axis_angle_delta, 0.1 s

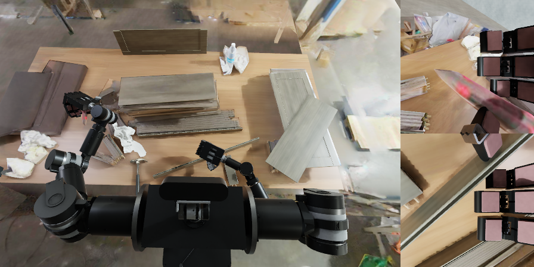R 415 -50 69, -21 68 -71, 97 25 -5, 9, tips -19 94 159, -32 115 145, -39 117 105, -36 136 81. L 617 743 267, 55 22 -81, 21 -97 -12, 15, tips -18 -100 156, -27 -129 147, -41 -130 108, -39 -147 82. Camera -38 -15 1370, 43 1 -90, 2 -100 0

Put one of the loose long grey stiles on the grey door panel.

right position: 0.0 0.1 2.3; rotation: -0.15 -0.99 0.00 0.3; gripper: 0.7; thumb: 0.0 0.0 0.0; index: 0.0 0.0 0.0; middle: 0.0 0.0 0.0; ring: 0.0 0.0 0.0
left position: 4.3 -5.0 0.9; rotation: 0.00 0.00 -1.00 7.0; gripper: 1.4; thumb: 0.1 0.0 0.0; index: 0.0 0.0 0.0; middle: 0.0 0.0 0.0; ring: 0.0 0.0 0.0
